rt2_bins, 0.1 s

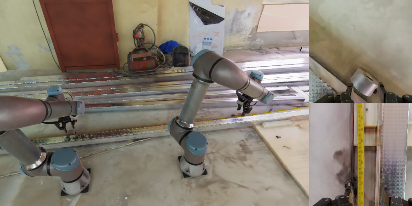R 318 -784 91, 0 6 -100, -100 -1 -1, 56. L 342 409 81, 0 0 -100, 61 -79 0, 46. Camera -620 -10 1003, 77 -12 -62, -15 -99 0

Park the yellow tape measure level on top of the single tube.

0 128 128 128 128 128 128 94 128 128 128 128 128 164 120
